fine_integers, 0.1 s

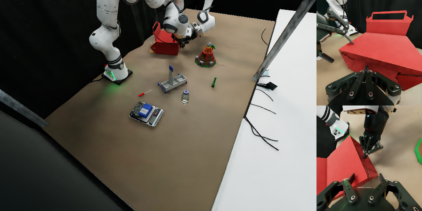R 268 2 109, -32 47 -82, 89 -15 -43, 86. L 250 94 68, -67 -55 -50, -64 77 0, 0. Camera 811 -1087 771, -37 48 -80, 84 54 -6
26848,183,10870,-20156,-15478,-474,8644,24976,9410,6839,7184,-19986,4096,9

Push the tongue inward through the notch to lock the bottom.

26825,-121,10078,-20242,-15525,-495,8558,26981,11167,7877,7157,-19998,4052,22
